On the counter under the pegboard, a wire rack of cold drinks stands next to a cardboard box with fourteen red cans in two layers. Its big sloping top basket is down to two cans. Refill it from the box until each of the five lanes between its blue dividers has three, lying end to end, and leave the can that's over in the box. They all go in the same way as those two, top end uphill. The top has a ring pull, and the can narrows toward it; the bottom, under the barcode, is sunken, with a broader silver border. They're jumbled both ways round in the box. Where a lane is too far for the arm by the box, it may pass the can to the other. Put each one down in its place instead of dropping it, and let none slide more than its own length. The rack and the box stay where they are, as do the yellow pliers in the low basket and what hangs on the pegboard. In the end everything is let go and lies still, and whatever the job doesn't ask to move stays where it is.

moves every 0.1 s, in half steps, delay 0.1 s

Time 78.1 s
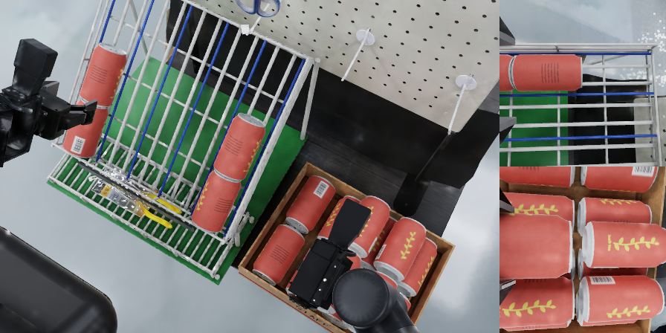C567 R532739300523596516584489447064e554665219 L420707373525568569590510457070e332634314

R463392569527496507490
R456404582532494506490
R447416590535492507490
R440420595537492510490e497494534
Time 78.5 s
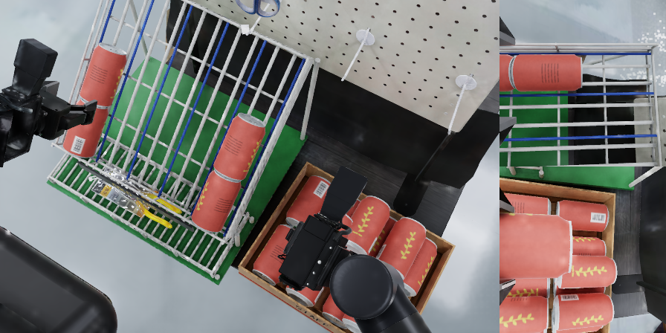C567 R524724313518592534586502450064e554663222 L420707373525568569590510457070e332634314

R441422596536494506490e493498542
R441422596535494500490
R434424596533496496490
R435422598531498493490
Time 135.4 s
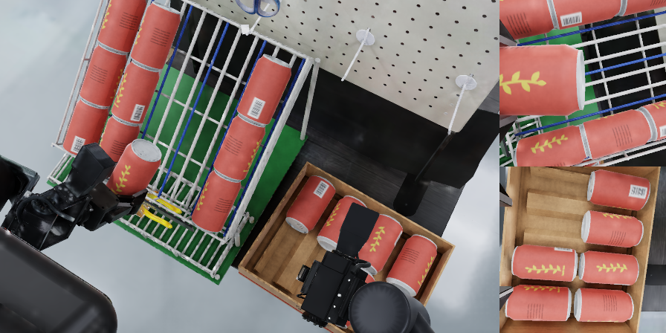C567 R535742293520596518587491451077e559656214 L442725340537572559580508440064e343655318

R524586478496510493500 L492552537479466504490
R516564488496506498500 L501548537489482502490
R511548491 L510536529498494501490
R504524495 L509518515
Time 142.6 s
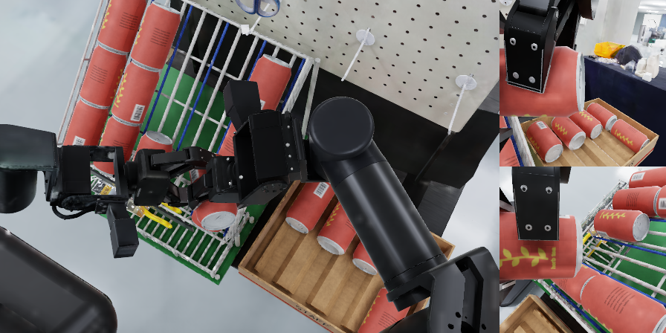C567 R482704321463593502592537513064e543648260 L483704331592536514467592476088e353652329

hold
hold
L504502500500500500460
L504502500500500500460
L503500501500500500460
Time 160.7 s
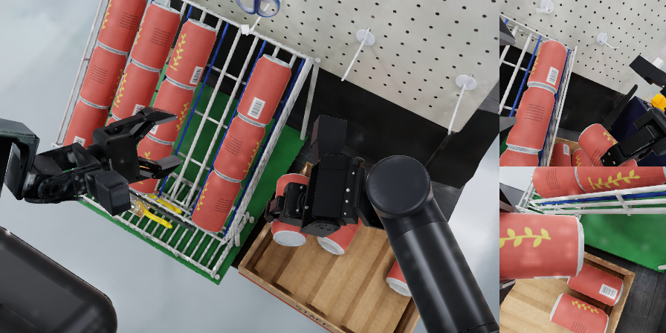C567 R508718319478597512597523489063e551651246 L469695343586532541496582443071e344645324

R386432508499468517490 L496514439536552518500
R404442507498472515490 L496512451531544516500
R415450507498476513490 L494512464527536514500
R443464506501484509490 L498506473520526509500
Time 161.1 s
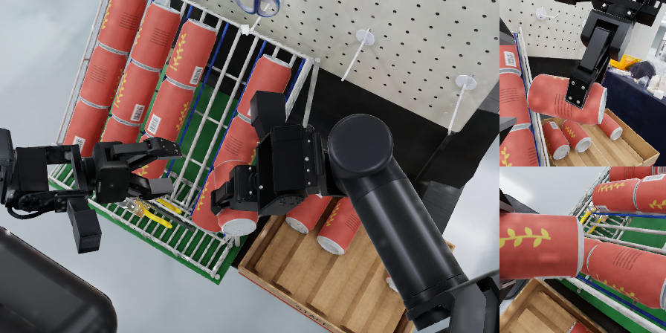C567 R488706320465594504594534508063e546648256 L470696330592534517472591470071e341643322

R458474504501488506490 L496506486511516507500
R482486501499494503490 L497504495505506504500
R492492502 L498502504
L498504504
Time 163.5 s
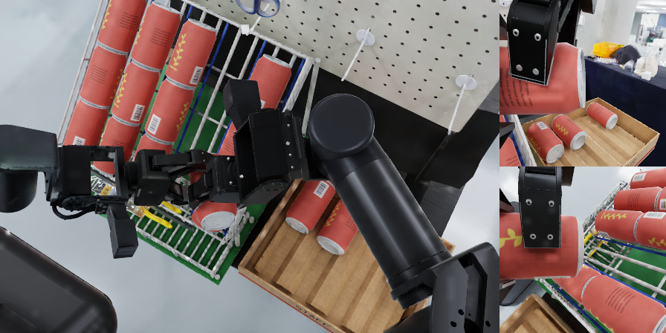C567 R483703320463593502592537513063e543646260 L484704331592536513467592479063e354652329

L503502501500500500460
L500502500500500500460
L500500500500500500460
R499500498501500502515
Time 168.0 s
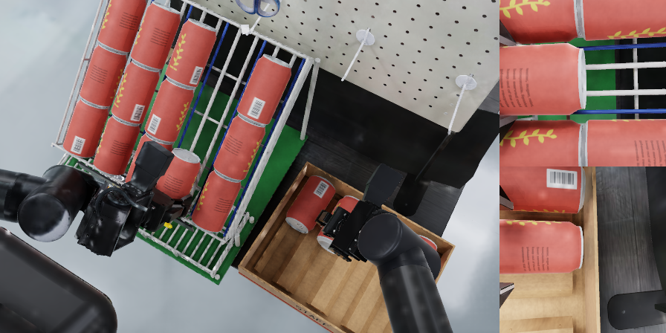C567 R542768328503596529583514446071e543667244 L462744343532577555586502448063e363675319

R501542509 L509530515
R502520503 L506514506
R501506502 L503504501
hold
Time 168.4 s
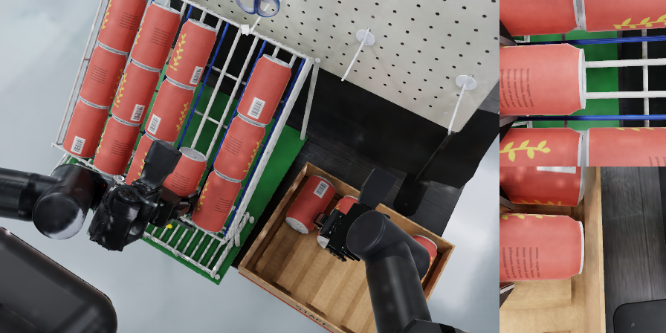C567 R542773329503596528583513446071e538669249 L463748345531578555586502448063e365677318

hold
hold
hold
R498498501500500500460 L499502498500500500514
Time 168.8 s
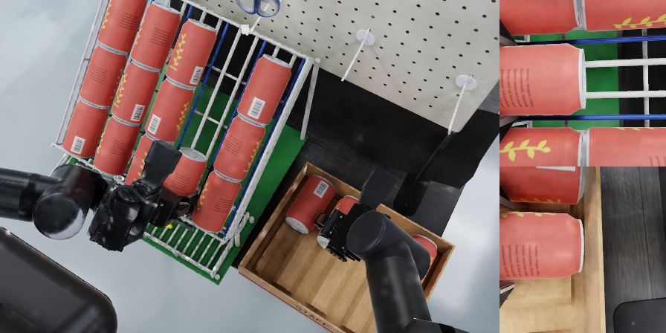C567 R543774329503596528583513446071e538669249 L463748345531577555586502448063e365677318

R498498501500500500460 L499500498500500500508
R500498500500500500460 L495492491500500500506
R500498500500500500460 L490486483
R500478500502500499460 L479470466
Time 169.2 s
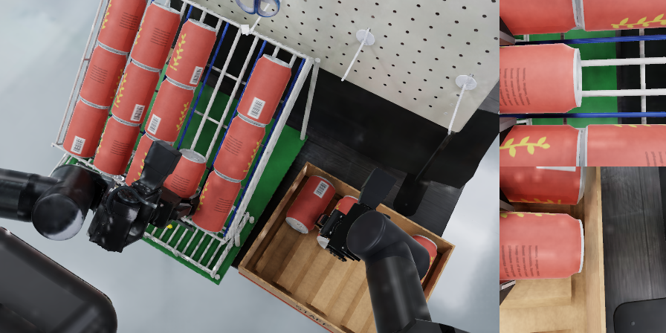C567 R542773329503596528583512446064e540669247 L462745343532577556586502449071e363676318

R502460499 L471458452
R505420501 L475442447493506492500
R508390505 L480434451488510484500
R492374510510496508490 L494434471482514474500
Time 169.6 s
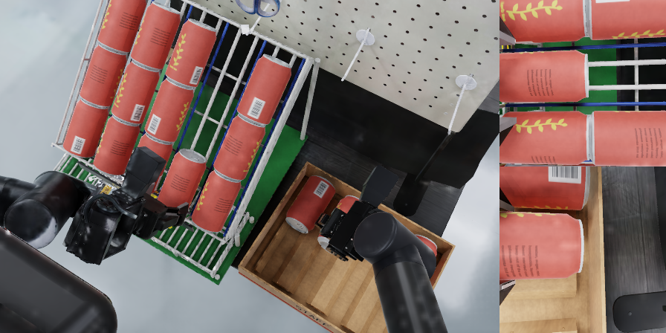C567 R543761327504596527583512446064e545666242 L458735335538577551584495446071e356670318

R472374508512492516490 L506440482477518465500
R446390500516488523490 L512442500476518463500
R433400501522486529490 L514448503474518464500
R417416494522484533490 L519446507469514465500
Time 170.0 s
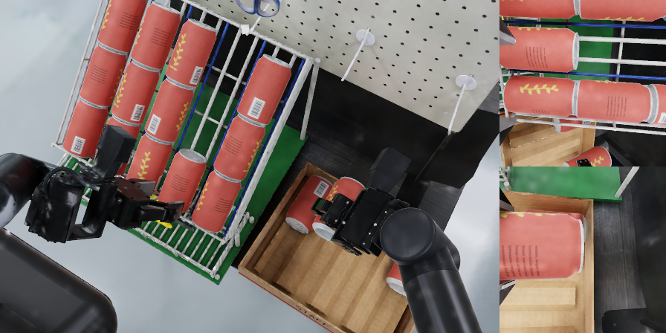C567 R530737327482591538583534456064e554660232 L463722332567569525567457439071e345658318

R411424493521482534490 L519444512468512466500
R407426493520482537490 L520444514466510467500
R408424495520484537490 L520446514462508469500
R410424491520486537490 L522444513460506473500
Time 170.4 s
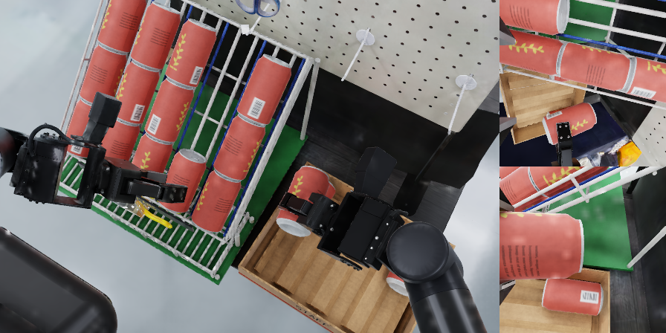C567 R513724325458579545576558471064e556659226 L467712332583556504550430449071e343653319

R408424490518484538490 L523444514460504473500
R408426490517484536490 L523444512461502474500
R409426492517484536490e491522494 L523450507460502477500
R421434494515486533490e489522497 L520458506468502482500
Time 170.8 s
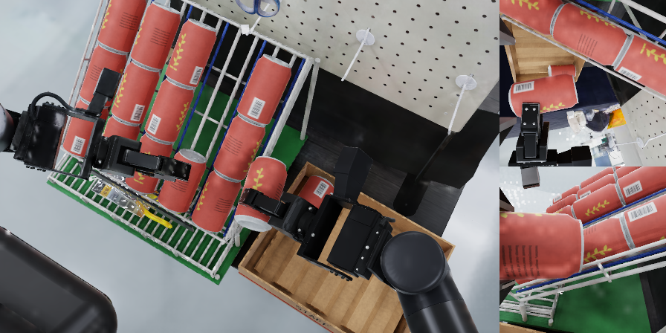C567 R494709323434558548561579487064e556660223 L472700333592538487534410473071e344652321

R431442495513490529490 L516466507473502486500
R451458497508492521490 L511476503480502491500
R465468500507494515490 L508484505487500494500
R485482502504498507490 L503492501493500497500
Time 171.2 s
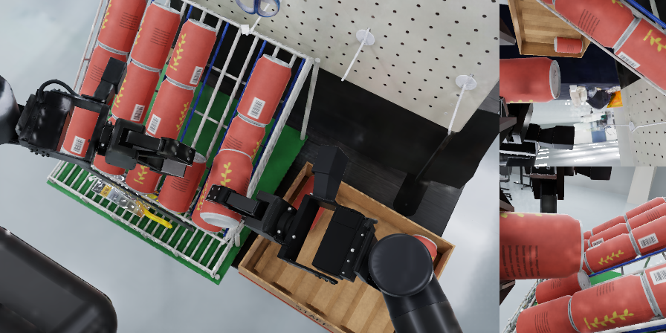C567 R484701322423544546548588496064e554663223 L475695334594529482527405487071e346654322

R497490502
R499494503
R499494503
R501494502
R501494502
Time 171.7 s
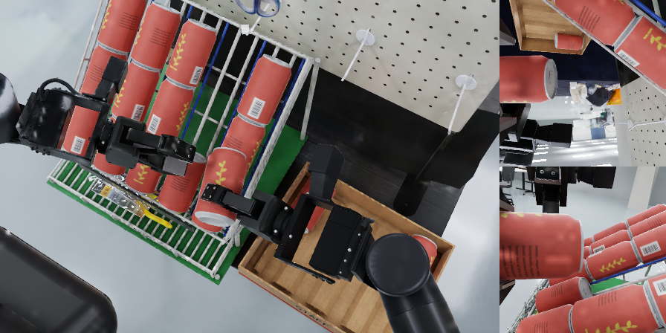C567 R483700322423544546547588497064e554663223 L475695335594529482527404487071e347654322

hold
hold
hold
hold
L517506494501502497517
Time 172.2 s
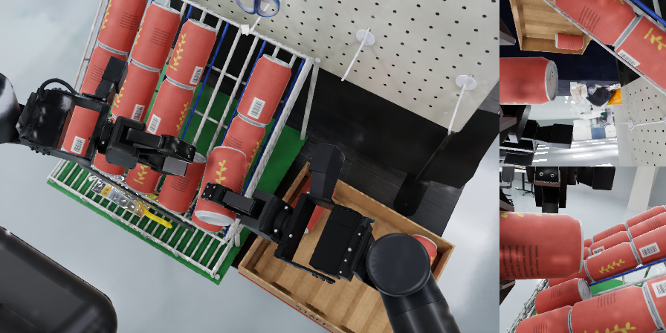C567 R483700322423543546547588497064e554663223 L475695334594528481526404487073e348656323

L536512490501502497517
L553518484502500499513
L562520486
L553516487
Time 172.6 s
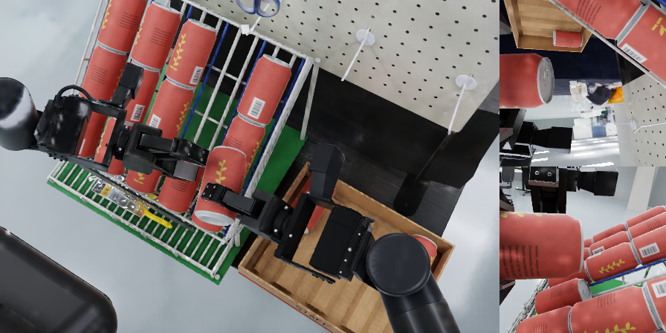C567 R483700322423543546547588497064e554663223 L484698332594528481525404486088e352660323

L540512492
L520508498
L508504498
L501504502
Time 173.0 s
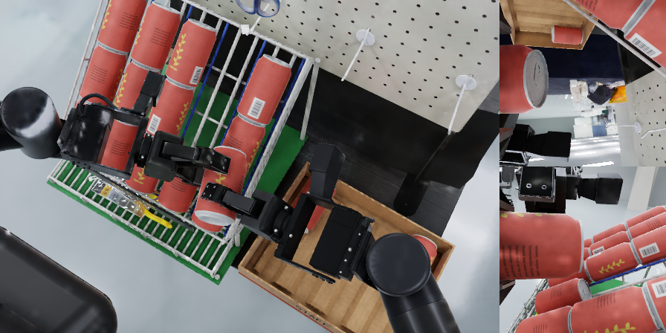C567 R483700322423543546547588497064e554663223 L489699331594527481525404486088e357664324

hold
hold
L503504501500500500460
L503506501500500500460
L503504501500500500460
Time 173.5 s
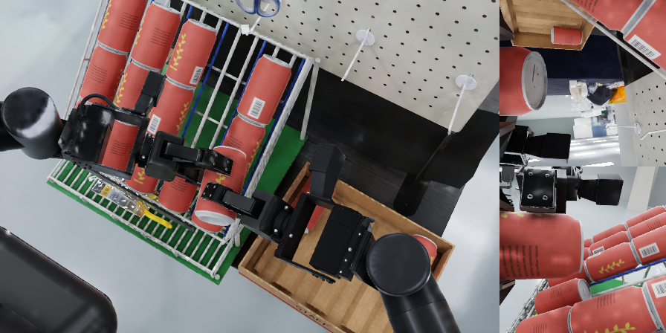C567 R483700322423543546547588497064e554663223 L490699331594527481525404486064e358665324

L500504500500500500460
L500502500500500500460
L500502500500500500460
R500500500500500500514
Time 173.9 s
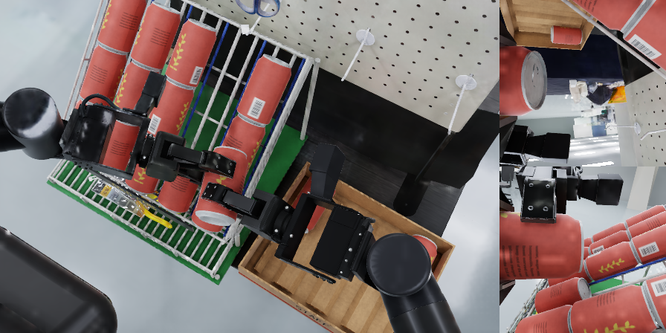C567 R483700322423543546547588497064e554663223 L490700331594527481525404486064e358665324

R500500500500500500514
R500500500500500500513 L498502501
hold
R516496488
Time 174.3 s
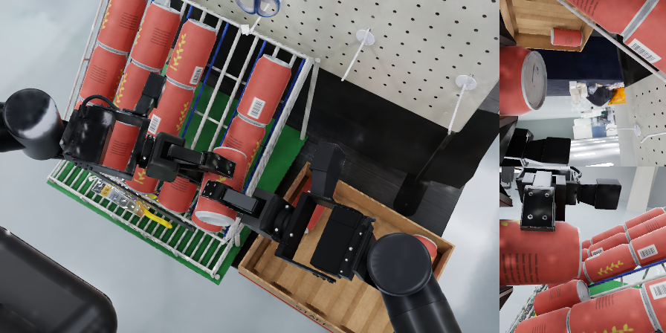C567 R483699322423543547547588497077e555662222 L489701331594528481525404486064e358665324

R533486478 L501496502
R569484467496502493500 L498498504503500505490
R592488458494504487500 L495498510508498509490
R606516466488508472500 L488496519518496517490
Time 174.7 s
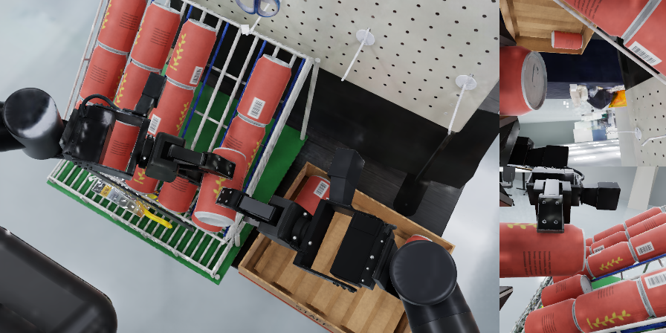C567 R495696316425547546550586495077e558658218 L489701331593532482529406484064e357664325

R602544476482512462500 L483496526524494525490
R597560483480512459500 L480492533529494532490
R595570482479512457500 L476492538533494536490
R594570485480512456500 L477490542536492537490
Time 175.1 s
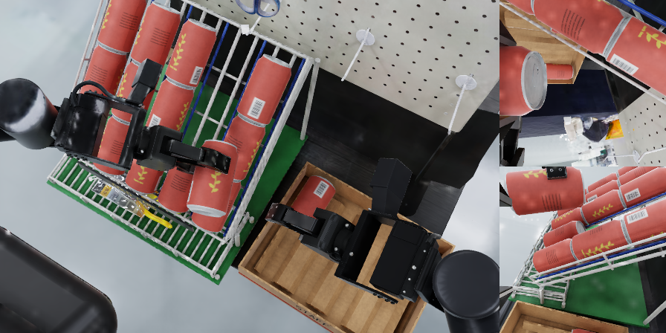C567 R517709312449575543574563477077e560652214 L483702339581559497555423467064e356659327

R593570484479514457500 L475490541538492536490
R595570482478514455500 L476490538538492536490
R595570482478512455500 L478494537538492536490
R591570485479512457500 L481492535537494534490
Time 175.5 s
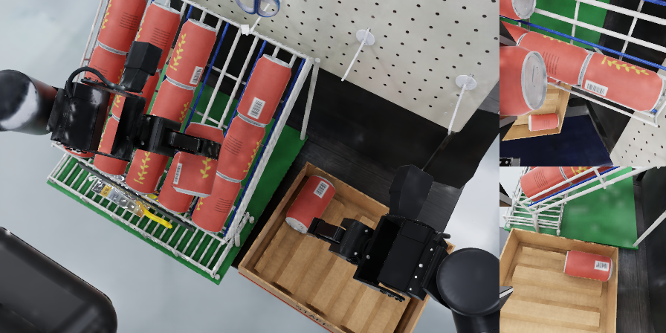C567 R537723309481592534587532462077e560652216 L477702347561577521575453454064e359657330

R591570485479514457500 L481492535537494534490
R590570483480514459500 L481496537539494533490
R588570484480512459500 L484500535538494531490
R586574483479512461500 L491512538533496527490
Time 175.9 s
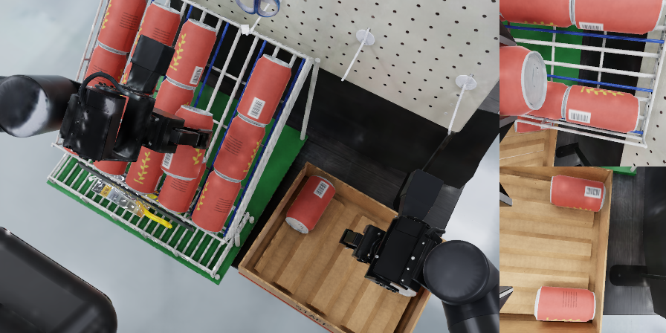C567 R556736307513597521588498452077e558654222 L472702355540580544585485449064e366657332

R578578486481510465500 L497522542529496525490
R567580487484508474500 L503532543519496516490
R554580488489506481500 L512536535510498508490
R538566489491504489500e477532523 L509530527
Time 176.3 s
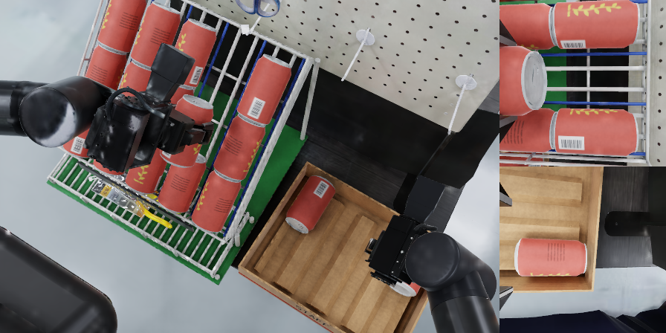C567 R568749306531594513583480448077e556658228 L473708362532578554587500450064e371659334

R519552489494502494500e482526516 L510522517
R508528493 L506510510
R503512493 L500502504
R500506493
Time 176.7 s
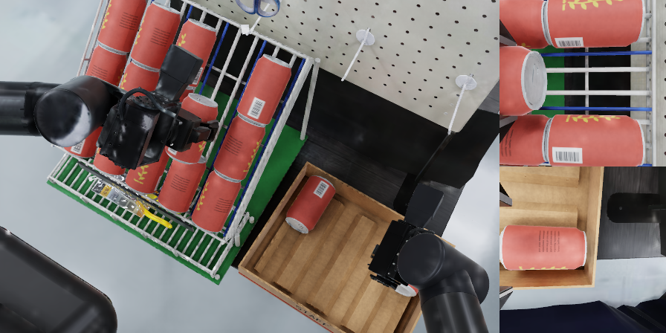C567 R571755306533594511582477448077e553662231 L474710364531578555587500450064e373660334

R500506493
R500506493
R502506492
R501504495
R501502497
hold
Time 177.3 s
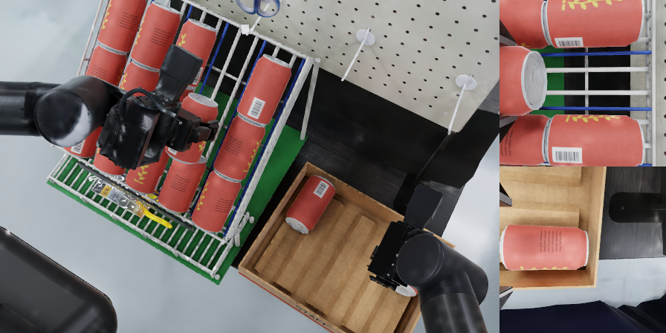C567 R571756305533594510582477448077e552662232 L474710364531578555587501450064e374660334

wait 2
R507524500497500499493 L507520512
R515548502496500498493 L513538522502502499490
R518564503497500499494 L515554528
R521570504 L515560528
R519558500 L513548522
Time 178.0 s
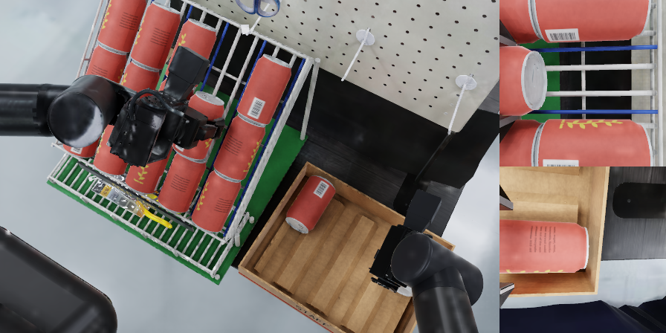C567 R575767306534594509582475449071e549665237 L477719370532577556586501449064e376662334

R512542500 L508536514
R508518502 L504518507
R503504501 L500508500
L500504500
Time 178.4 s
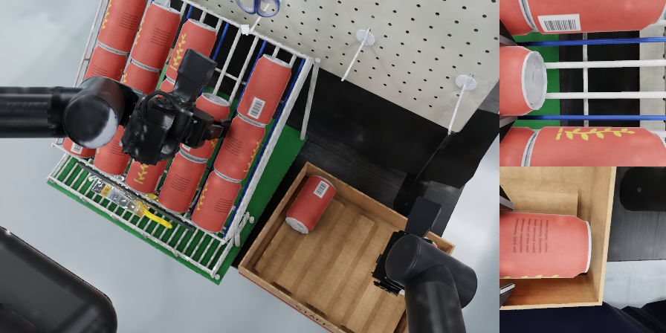C567 R576773306534594508582475449071e545667241 L479723372532577555586501449064e379664333

L500504500
L498504501
L497504499
L499504498
R499500503501500497460 L500502500498500501514
R499498503501500497460 L499502498498500501507
R500498500500500500460 L494494494500500500505
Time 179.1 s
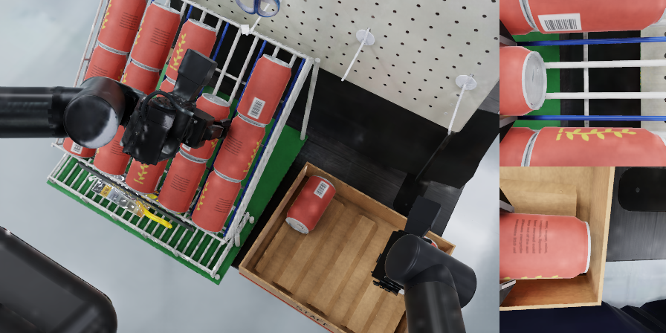C567 R576773306535593508582474449064e545667241 L479723372532577555586501449071e378664333

R500498500500500500460 L493488488
R498480501500500500460 L485476476
R495460503 L478468464
R495418510 L475456454498502497500
